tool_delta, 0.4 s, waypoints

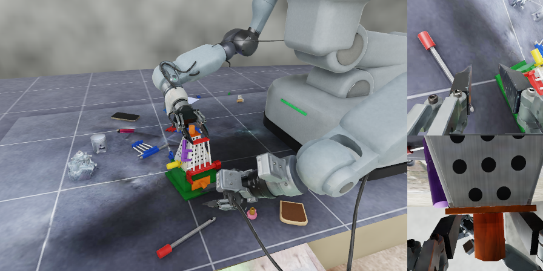R -10 390 691, 44 43 -79, 87 2 50, 56. L 3 433 477, -73 58 37, -2 -55 84, 30. Camera 584, 0 48 88, 100 0 0

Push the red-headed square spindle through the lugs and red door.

R500500500500500500459 L518420580539512460499
